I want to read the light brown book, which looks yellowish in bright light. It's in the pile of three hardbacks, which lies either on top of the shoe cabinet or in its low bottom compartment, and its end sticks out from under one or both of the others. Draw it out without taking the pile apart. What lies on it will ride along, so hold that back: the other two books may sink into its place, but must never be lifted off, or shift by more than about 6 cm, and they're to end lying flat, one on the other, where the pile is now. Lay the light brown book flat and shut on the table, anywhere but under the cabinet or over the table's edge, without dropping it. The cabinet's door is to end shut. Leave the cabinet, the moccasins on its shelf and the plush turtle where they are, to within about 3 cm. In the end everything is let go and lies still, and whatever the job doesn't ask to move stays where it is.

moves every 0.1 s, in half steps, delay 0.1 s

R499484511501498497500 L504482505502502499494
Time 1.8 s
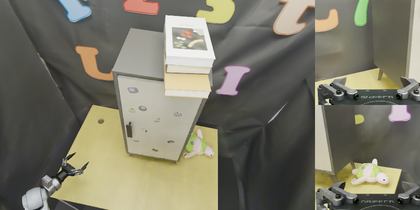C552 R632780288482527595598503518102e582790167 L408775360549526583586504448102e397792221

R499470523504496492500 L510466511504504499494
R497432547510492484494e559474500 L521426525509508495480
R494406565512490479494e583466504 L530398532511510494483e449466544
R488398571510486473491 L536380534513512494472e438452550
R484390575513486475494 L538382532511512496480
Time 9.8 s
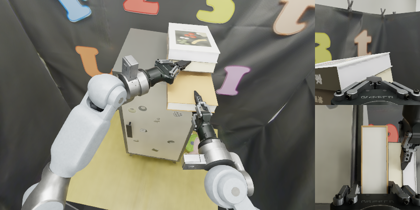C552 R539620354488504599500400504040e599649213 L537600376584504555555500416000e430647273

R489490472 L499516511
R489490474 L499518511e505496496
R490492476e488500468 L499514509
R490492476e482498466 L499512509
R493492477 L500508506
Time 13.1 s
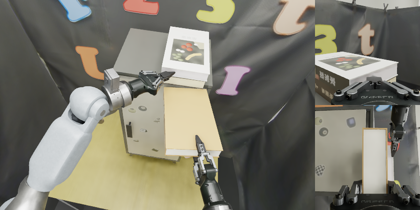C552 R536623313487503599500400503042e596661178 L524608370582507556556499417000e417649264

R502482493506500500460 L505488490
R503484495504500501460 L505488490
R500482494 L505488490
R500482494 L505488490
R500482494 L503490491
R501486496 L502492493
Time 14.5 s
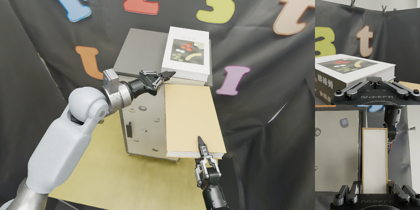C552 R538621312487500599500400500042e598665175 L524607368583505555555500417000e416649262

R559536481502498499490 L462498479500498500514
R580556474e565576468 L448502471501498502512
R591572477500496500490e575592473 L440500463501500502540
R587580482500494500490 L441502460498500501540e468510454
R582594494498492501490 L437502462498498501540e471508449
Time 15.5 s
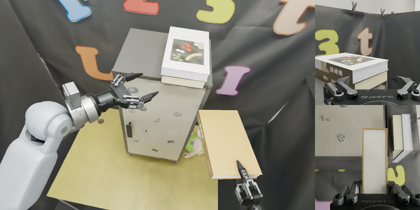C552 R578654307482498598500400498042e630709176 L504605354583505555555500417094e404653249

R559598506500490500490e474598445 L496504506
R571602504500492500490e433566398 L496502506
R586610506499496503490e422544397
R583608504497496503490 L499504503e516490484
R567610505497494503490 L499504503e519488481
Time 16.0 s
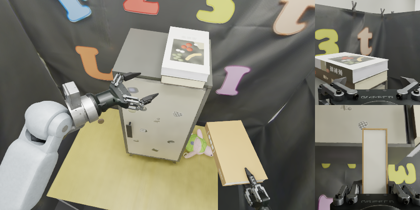C552 R598680310475498597498400498042e623730164 L504605355583506555555499417101e407651246

R559610506497496503490
R541616503495496504490
R528622501496496506490
R509630501496498506490e460494467
R494636500e463490470 Le517492486
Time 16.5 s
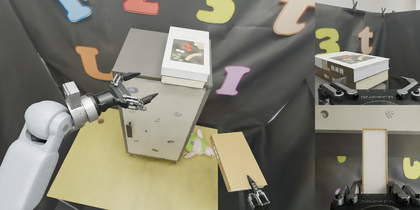C552 R611706311474500597498400499042e614733155 L504606355583506556556499417101e408650244

R483644499495498504490 Le517490486
R481644500493498504490
R479636501495498504490
R479632501496498506490e506488504
R482632502496500508490e518480511
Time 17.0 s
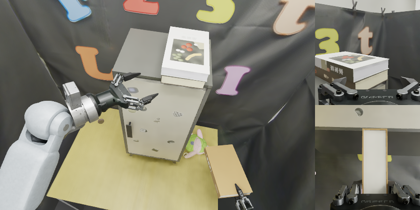C552 R611745312475503597496400503042e610733152 L504606355583506556556499417101e410649242

R484638501494500506490
R476638504494500506490
R475632506496502506490 Le511494490
R468630506495504504490e562488555 Le511494490
R463630508495504504490e577482574
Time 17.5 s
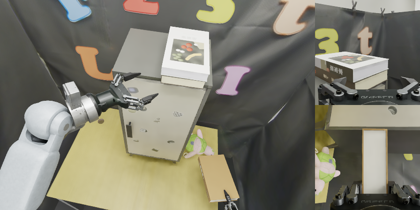C552 R610781313480507598496400507042e620732161 L504606355583506556556500417101e411648242

R456634506493502504490
R455636504491502505490
R459630509492504502490
R457630510492504502490e578528654
R461624509494502502490e513590553
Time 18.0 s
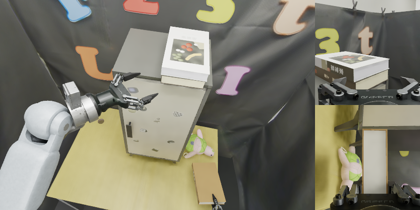C552 R603816314485513598497401513042e634739180 L504606355583506556556499417101e412648241

R465622509496504501490e451646466
R473614513497506503490e421658438
R475588514498506507490
R490550516501504504490
R493536511e443566474
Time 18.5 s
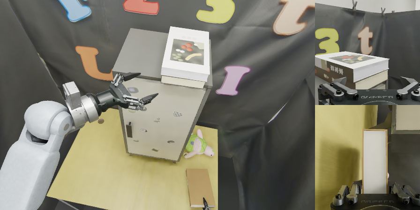C552 R599843314487518598496402517042e625763178 L504606355583506556556499417101e412648241

R490516508e447550473
R496508506502504506490 Le508496493
R496498506501502504461 Le508496493
R495496504501500502461e490508495
R493494504501500502461e490506495
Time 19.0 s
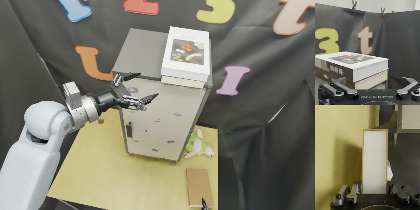C552 R599846315487516598497401516040e618771175 L504606355583506556556499417101e413648241

R492494502
R492494502
R492494502
R492494502
R494494502
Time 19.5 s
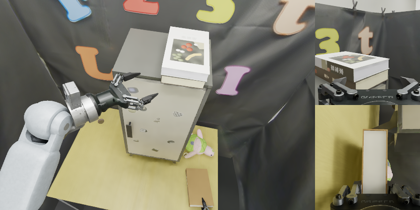C552 R598846315487517598497401516040e617772175 L504606355583506556556499417101e413648241

R494494502
R496496501
R499496503
R499496503
R499496503
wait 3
R500504500489500499490
R502512499478500497490
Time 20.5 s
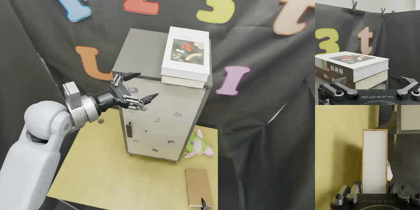C552 R597846316488518598499402518040e617771174 L504606355583506556556499417101e413647241

R502518493473500494521e491488480
R503534482471500495521e478498471
R503540465472500499537
R505520469480500498525
R505514456485500499515e486480469
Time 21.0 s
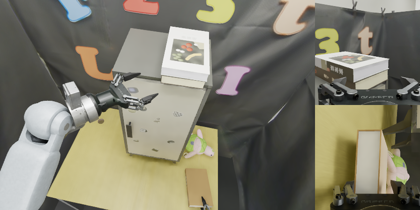C552 R598847314488536592496407536076e616767170 L504606355583506556556499417101e413647241

R506512448489500497500e476478459
R509500438493500498500
R508486434
R507472432494500500513
R507464430492500501513
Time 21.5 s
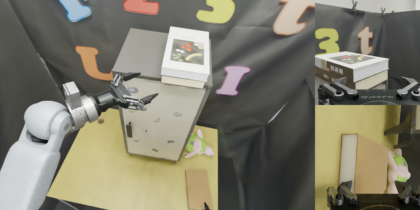C552 R600841302489538592495408538083e614757162 L504606355583506556556499417101e413647241

R505468444494500500518
R503476457494500500512
R501496472494500500507
R502514480494500500500
R503522484494500500500
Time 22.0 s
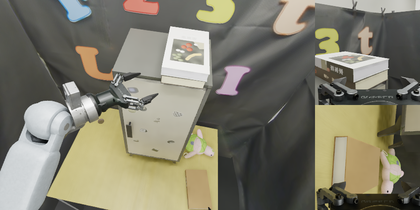C552 R600832296488538592495407538101e613746156 L504606355583506556556499417101e413647241

R503522484494500500500
R503522484492500501500
R503524484492500501500
R503514491
R500510494
R501506496
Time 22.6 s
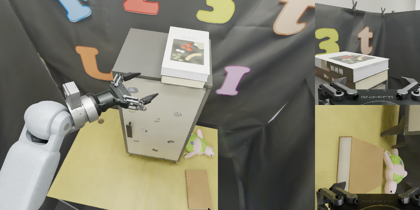C552 R601834294488540591495409540101e613745156 L504606355583506556556499417101e413647241

R499504498
hold
hold
hold
hold
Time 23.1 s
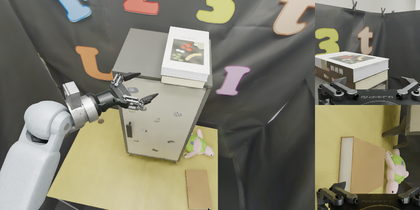C552 R601835294488541590495409541101e613745156 L504606355583506556556499417101e413647241

hold
hold
hold
hold
hold
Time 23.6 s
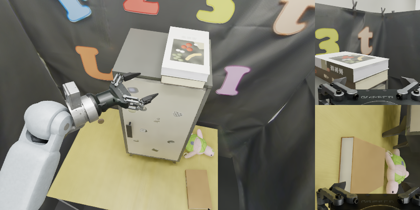C552 R600835294488541590495409541101e613745156 L504606355583506556556499417101e413647241

hold
hold
hold
hold
hold
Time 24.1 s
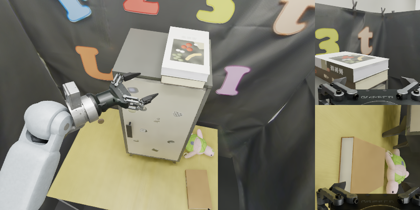C552 R600835294488541590495409541101e613745156 L504606355583506556556499417101e413647241

done
